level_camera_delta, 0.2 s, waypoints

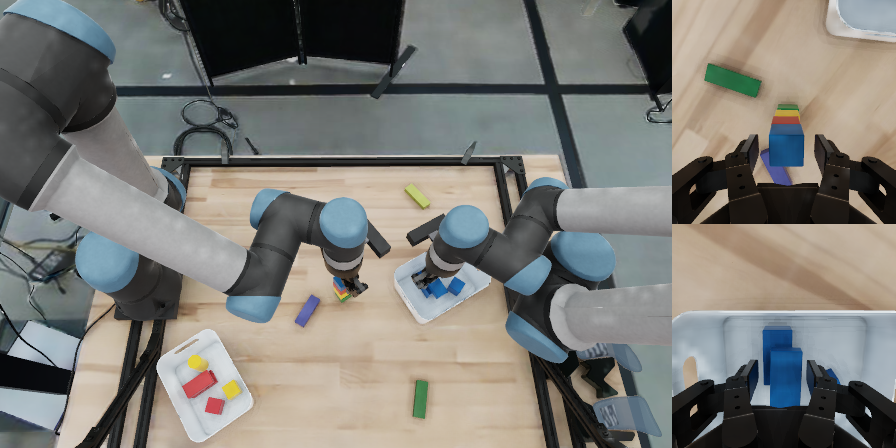R 217 965 324, 0 100 0, 87 0 50, 44. L 8 906 304, 0 100 0, 59 0 -81, 50. Camera 1029, -1 90 43, 100 1 0

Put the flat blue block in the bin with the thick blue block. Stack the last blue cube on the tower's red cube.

R500493500500500500501 L500495500500499500501
